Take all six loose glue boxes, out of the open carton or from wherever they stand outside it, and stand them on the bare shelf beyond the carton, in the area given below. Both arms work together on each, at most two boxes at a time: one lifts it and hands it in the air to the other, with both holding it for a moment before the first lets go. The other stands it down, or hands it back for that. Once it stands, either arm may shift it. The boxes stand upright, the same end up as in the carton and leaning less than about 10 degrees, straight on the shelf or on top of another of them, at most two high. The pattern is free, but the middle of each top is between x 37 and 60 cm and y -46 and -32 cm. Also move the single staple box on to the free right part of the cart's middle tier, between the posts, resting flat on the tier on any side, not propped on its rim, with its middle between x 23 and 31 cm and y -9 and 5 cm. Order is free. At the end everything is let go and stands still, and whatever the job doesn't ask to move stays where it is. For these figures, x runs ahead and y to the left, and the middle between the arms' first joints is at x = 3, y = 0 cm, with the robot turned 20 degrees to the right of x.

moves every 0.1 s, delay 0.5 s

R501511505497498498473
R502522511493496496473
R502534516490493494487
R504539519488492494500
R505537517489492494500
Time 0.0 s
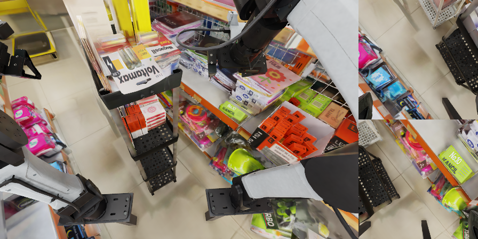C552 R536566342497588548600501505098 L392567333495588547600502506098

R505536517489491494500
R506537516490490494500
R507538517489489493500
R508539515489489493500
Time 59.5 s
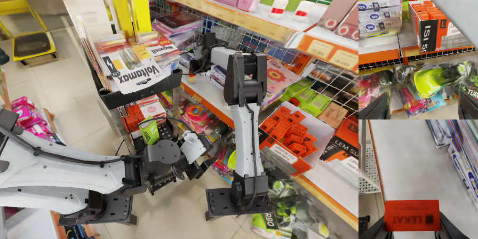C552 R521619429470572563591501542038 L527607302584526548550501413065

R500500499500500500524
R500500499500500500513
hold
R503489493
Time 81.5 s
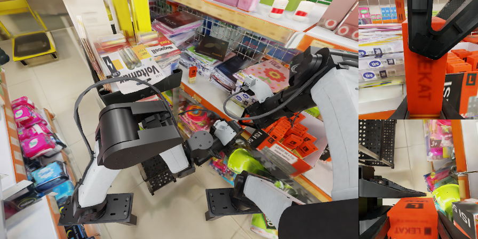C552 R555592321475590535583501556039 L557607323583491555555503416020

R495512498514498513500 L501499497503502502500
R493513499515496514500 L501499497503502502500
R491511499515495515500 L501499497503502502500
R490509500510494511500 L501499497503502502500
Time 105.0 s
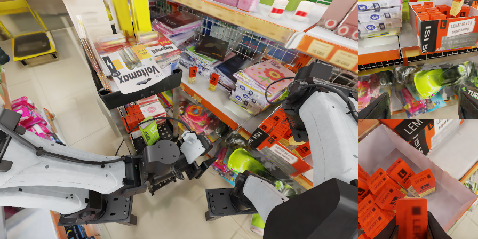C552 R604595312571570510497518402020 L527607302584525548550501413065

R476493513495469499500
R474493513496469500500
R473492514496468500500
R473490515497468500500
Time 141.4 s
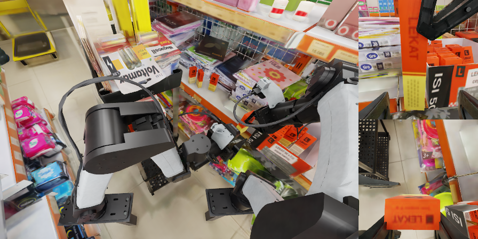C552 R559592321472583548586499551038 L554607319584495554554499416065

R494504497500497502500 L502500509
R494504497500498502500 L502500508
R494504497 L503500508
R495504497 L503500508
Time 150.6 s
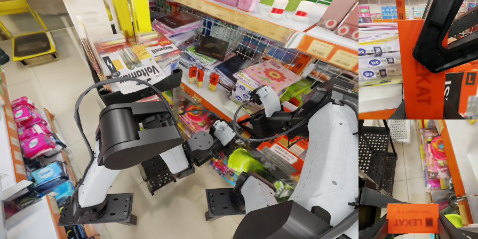C552 R554594321461571559583499556038 L557607323583491555555502417020

hold
hold
hold
L500500500500500500540
L500500500500500500540
L500500500500500500526
L500500500500500500506
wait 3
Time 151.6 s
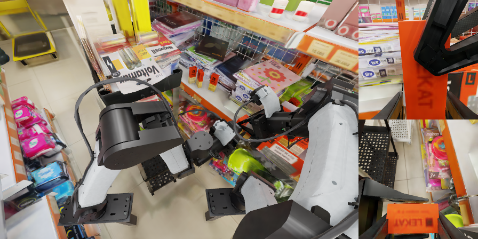C552 R554594320460571558582499557038 L557607323583491555555502417049

hold
R505499509499502500500 L488500491498501503500
R510500518498503500500 L476501482496502507500
R510499518498503500500 L477494483496501505500
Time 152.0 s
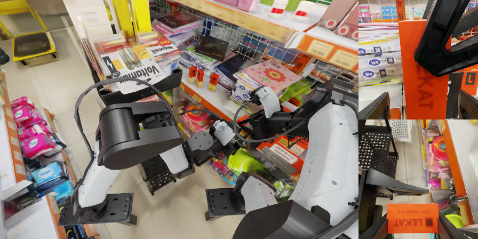C552 R554594320460571558582499557038 L557607323583491555555502417065

R503501519496504500500 L478485481497502502500
R498500524496505498500 L475490476495503504500
R497500524495507498500 L474494475494503505500
R495503526493511500500 L473490475494502504500
R494504530492514499500 L472491474494502504500
R494504529492514500500 L473492477494502504500
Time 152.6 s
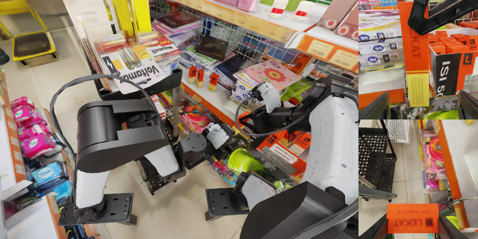C552 R556594325460571559583500556038 L549609320584502555555503416065

R494504531493516499500 L476491479495502503500
R492505535494518499500 L477493480495501503500
R490503537495518499500 L478493479495501503500
R488504535495520499500 L487493487496501500500
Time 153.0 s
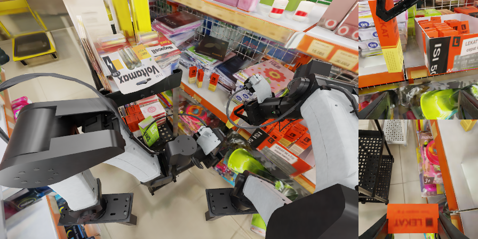C552 R553595335462572558583500555038 L539610312584515552552504415065

R485505534496522498500 L496492495498500497500
R484503532497522498500 L500498498
R488503535499523498500 L500501498
R492503539501523498500 L501500498
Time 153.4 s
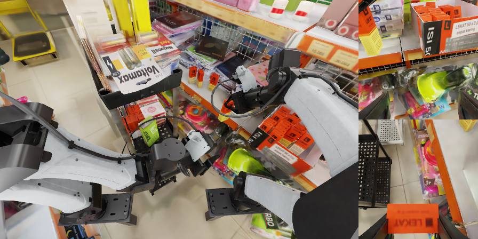C552 R548597346467576556588504548038 L529609304583525549550503413065

R494503540502522498500 L501499498
R499503542503520497500 L501499498
R503501544504518497500 L501499498
R505500545505517497500 L501498498
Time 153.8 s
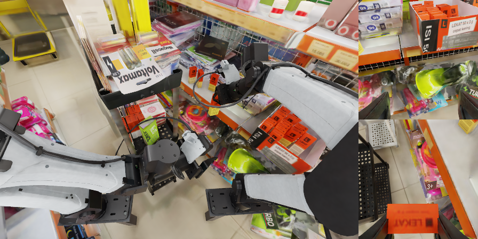C552 R539601356474579555593506535038 L527608302584526548550502413065

R505501545506515497500 L502498498
R504501546506513497500 L501498499
R505501545505512496500 L501498499
R505501545506512496500 L501498499
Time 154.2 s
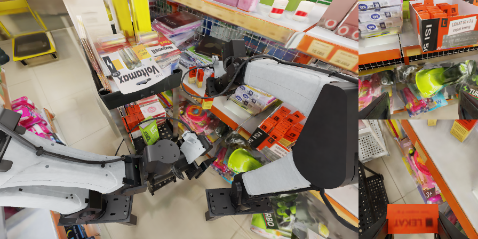C552 R535604369484580558598505520038 L527608302584526548550502413065

R505501545506512496500 L501498499
R505502543506511497500 L501498499
R504505542506511497500 L501498499
R504505539506510496500 L501498499
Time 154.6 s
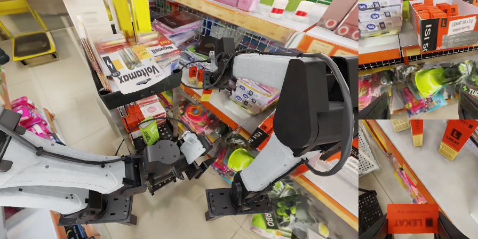C552 R536607383492578562600504508038 L527608302584526548550502413065

R505503530505509496500
R504503523504508497500
R504503520504507497500
R503500516504506497500
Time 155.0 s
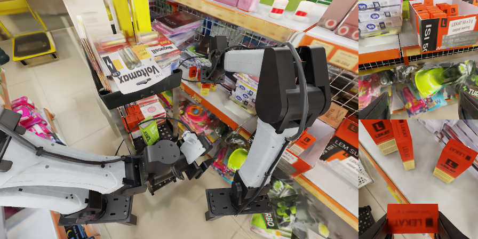C552 R536610397498576565600502500038 L527608302584526548550501413065

R503503511504505497500
R503504509504505497500
R503506508503504498500
R503508504501504497500
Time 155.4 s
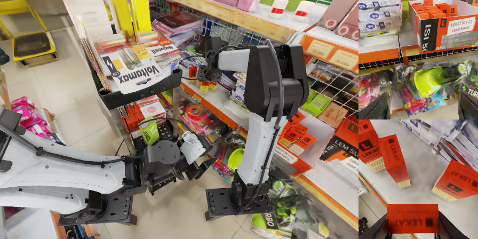C552 R537614406503575567600501495038 L527608302584526548550501413065

R502508503501504497500
R503508502501504497500
R503510501501504498500
R502513500500503498500
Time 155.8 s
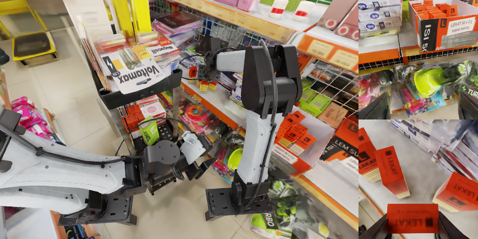C552 R537615410504572569600501493038 L527608302584526548550501413065

R503514498499503497500
R503514496499503497500
R503512496499503497500
R503511496498503497500
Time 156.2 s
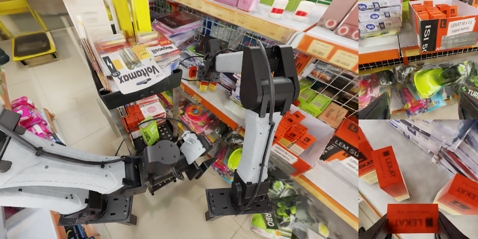C552 R537617411505572569600501492038 L527608302584526548550501413065

R503511496498503497500
R503510496499503497500
R503510496499503497500
R503510496499503497500
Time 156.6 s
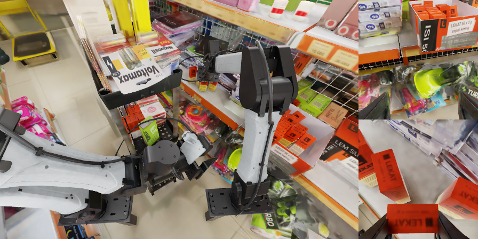C552 R537617412505571570600501492038 L527608302584526548550501413065

R503510496498503497500
R503510495498503497500
R503510496498503497500
R503510496498503497500
R503510496498503497500
R503509496499503497500
R503509496499503497500
R502509496499503497500
R502508496499503498500
R501508496499502498500
R501508496499502498500
R501508496499502498500
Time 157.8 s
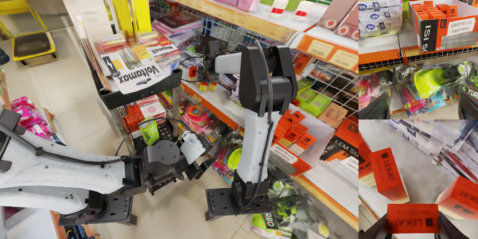C552 R537618412505571570600501492038 L527608302584526548550501413065

R501507496
R501507496
R501507496
R501508496
R501508496
R501507496
R501507496
R501507496
R500503498499501500520
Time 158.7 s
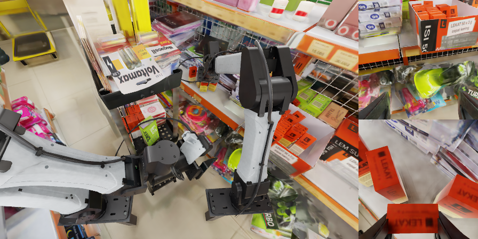C552 R537618412506571570600500491038 L527608302584526548550501413065

R499498500500500500520
R500498500500499500512
R499498500
R499486495
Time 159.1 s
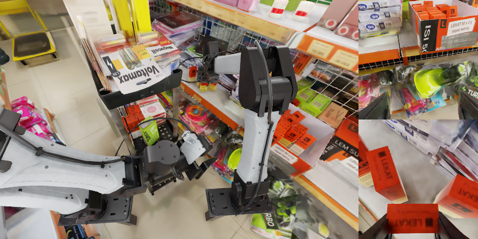C552 R537618412507571570600500491038 L527608302584526548550501413065

R498475489501499501500
R497455479506498502500
R496435471511497504500
R503435466511499504500
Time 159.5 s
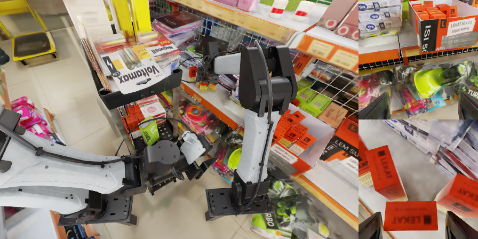C552 R537618411507571570600500490058 L527608302584526548550501413065

R510448466510501504500
R516467464507502503500
R523481465504504502500
R530483468503507502500
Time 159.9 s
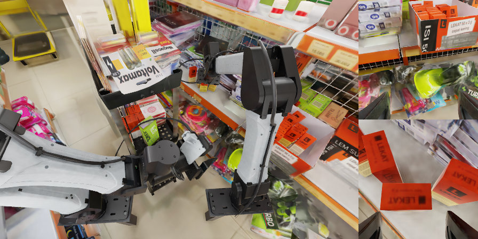C552 R538616406507573568600499491058 L527608302584526548550501413065

R535482471503509501500
R525483480503507501500
R525487478502507501500
R529490473501509500500
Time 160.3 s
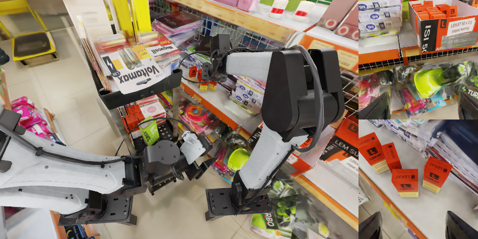C552 R540603395505567574600502491058 L527608302584526548550501413065

R535492467500511500500
R526488478502508500500
R525487477503508500500
R527490471502508500500
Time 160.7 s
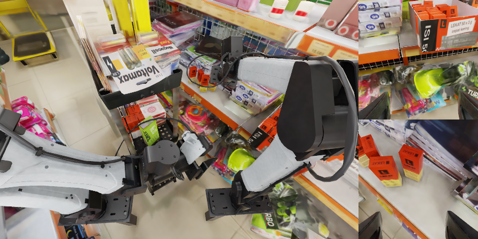C552 R548601387510567574599503484058 L527608302584526548550501413065

R532490464502509499500
R524488475503507499500
R523488475503506498500
R525491471502507498500
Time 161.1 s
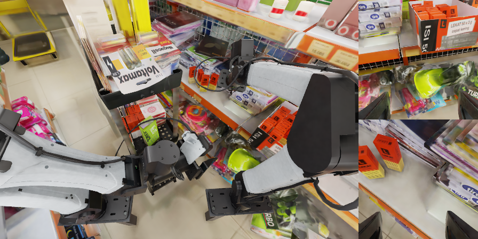C552 R556601378515568571597503476058 L527608302584526548550501413065

R531490464502508497500
R522488476503505497500
R523490477503504497500
R527494473501505496500
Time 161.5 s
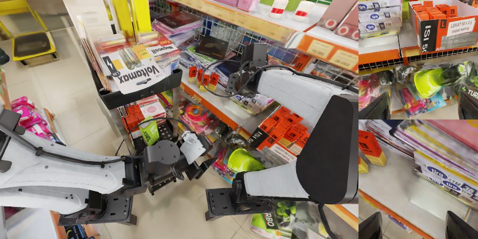C552 R564599370520568570595503469058 L527608302584526548550501413065

R532495467501506496500
R521492478502503497500
R521495479502502497500
R525498478501503497500
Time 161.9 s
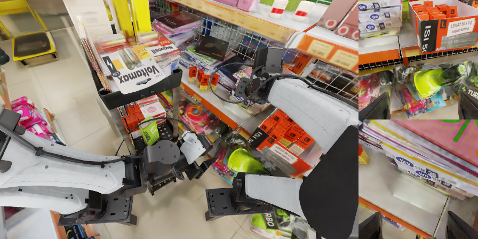C552 R571598361526567570592503462058 L527607302584526548550501413065

R532499473501504497500
R520496482501501497500
R516496479502499498500
R517496474503498498500
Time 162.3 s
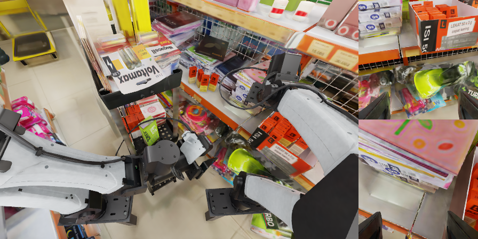C552 R581597352534565568589501454058 L527607302584526548550501413065

R522496466504499498500
R511496478503497498500
R507497479503495499500
R509498474503495499500
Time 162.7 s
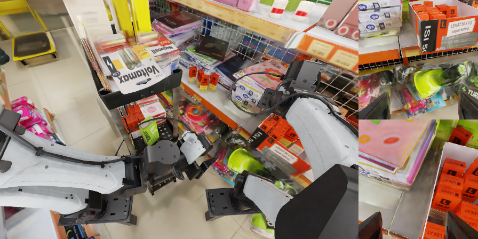C552 R590597345540565565585500448058 L527607302584526548550501413065

R512497470504496499500
R514501481503496499500
R515505491502496500500
R515508496501498500500
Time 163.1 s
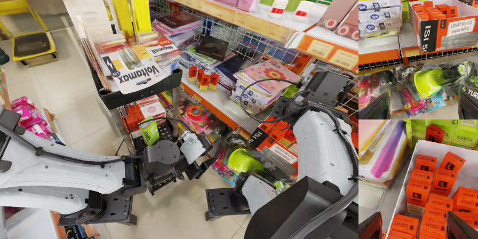C552 R598597336543562565583501444058 L527607302584526548550501413065

R514508497500499500500
R507505498
R505505501500498500500
R504505503500499500500
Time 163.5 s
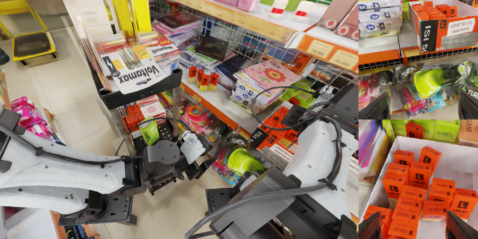C552 R605597326545560565580504441058 L527607302584526548550501413065

R504506504499499501500
R503507503498500501500
R504505503
R505503502499501500500
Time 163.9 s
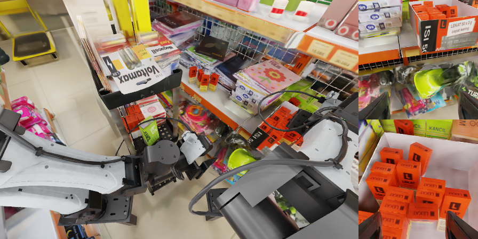C552 R610600325545562564580505440058 L527607302584526548550501413065

R504504503499501500500
R503502503
R502498502
R501497501
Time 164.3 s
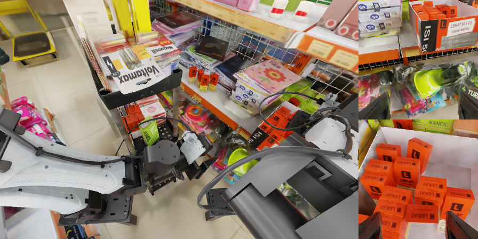C552 R611603326543565563579506439058 L527607302584526548550501413065

R501497501
R501497501
R500497501
R500496501
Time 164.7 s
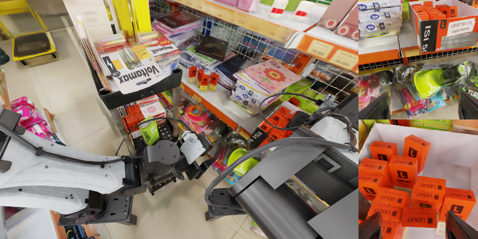C552 R612606327543566561579506439058 L527607302584526548550501413065

R500496501
R500496501
R500496501
R500496501
R500496501
R500497501
R500497500
R500497500
R500497500
R500498500
R500498500
R500498500
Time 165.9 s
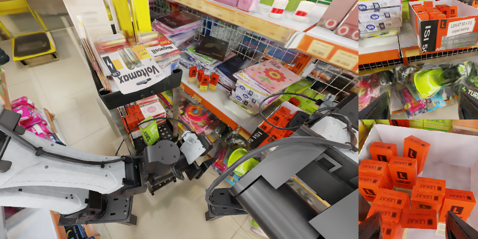C552 R613605327543566561579505439058 L527607302584526548550501413065

R500498500
R500498500
R500498500
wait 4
R501505498499503503495
R501511496499504507495
R501516496497504508491
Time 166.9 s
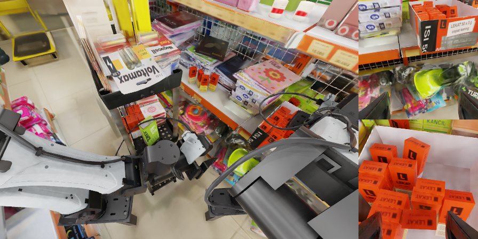C552 R613605327544565562579505439058 L527607302584526548550501413065

R501520497496503508493
R501521498496502508500
R501521498495501508500
R500516499496500506500
R499510500498499503500
R500504500
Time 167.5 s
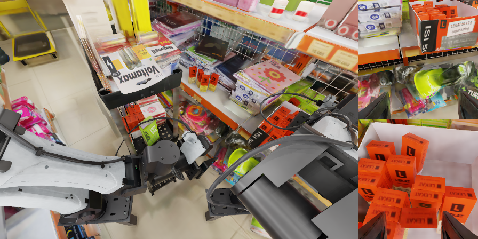C552 R613607327543568560577508437049 L527607302584526548550501413065

R500504499
R502504497
R505504495498500500500
R506504494497500499500
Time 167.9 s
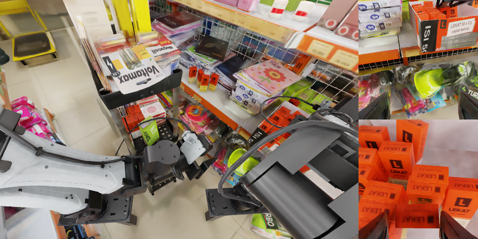C552 R613612327539572557576510436047 L527607302584526548550501413065

R509504493497500498500
R508504494497500498500
R506504495
R504507496497499501500
R504510496497500502500
R503510497497500502500
R502510498497499502500
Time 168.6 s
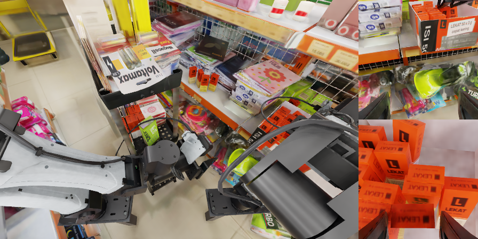C552 R614612326540572556576509435047 L527607302584526548550501413065

R501511498497499503500
R501511498497499503500
R501508498498499502500
R501505498
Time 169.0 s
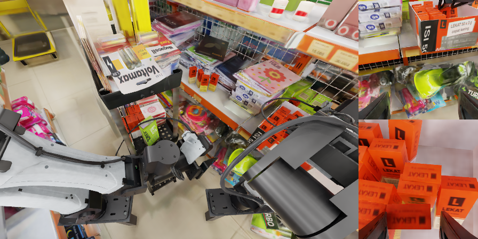C552 R614613325540573555576508435047 L527607302584526548550501413065

R501504498
R501504498
R501504498
R501504498
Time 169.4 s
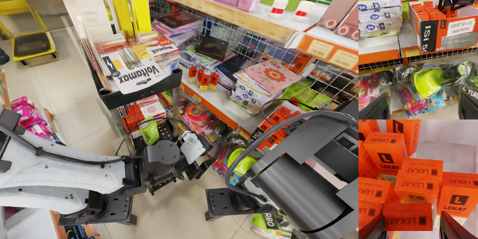C552 R614615325538575554575509435047 L527607302584526548550501413065

R501504498
R500502499
hold
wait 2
R498501502500500501495
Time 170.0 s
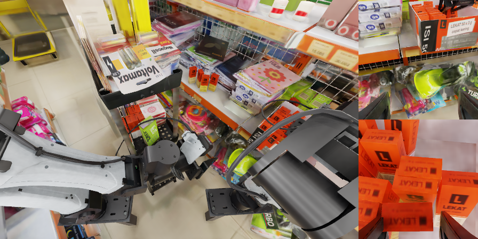C552 R615616325538576554575509435047 L527607302584526548550501413065

R496501503500500501495
R496501503500500501490
R498500502500500501490
R497494498500501500490
R497488495500501499495
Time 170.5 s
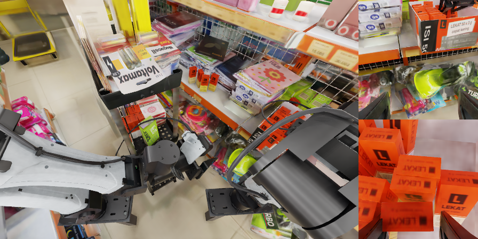C552 R615616325538576553576508435046 L527607302584526548550501413065

R495478485500501497495
R497468480501501495495
R498458478502500490505
R497451481504497487500
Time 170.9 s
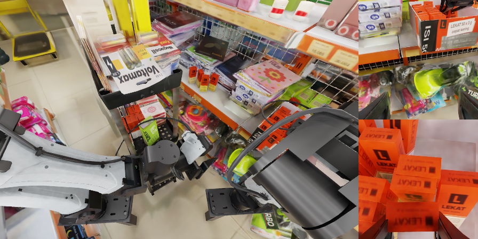C552 R615616325537576553576508435038 L527607302584526548550501413065

R493451481504495487500
R487451489505491487500
R482450498506486487500
R479451504506484487500
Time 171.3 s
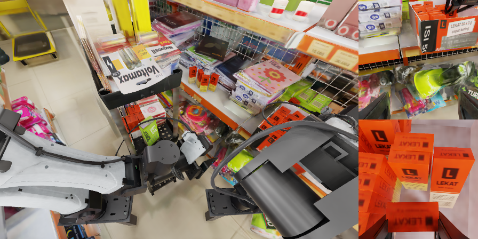C552 R611614318537578550574508433038 L527607302584526548550501413065

R474456510506480488500
R469460514506478490500
R475469513505481492500
R473472516505479493500
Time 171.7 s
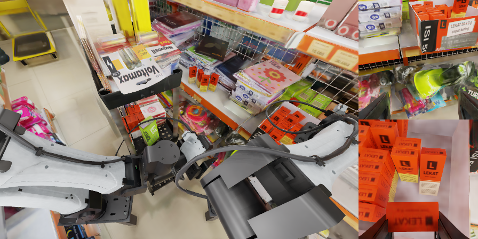C552 R607602311541574553576504435038 L527607302584526548550501413065

R468477518504476494500
R463478520504473495500
R463479520504472495500
R464482519503472496500
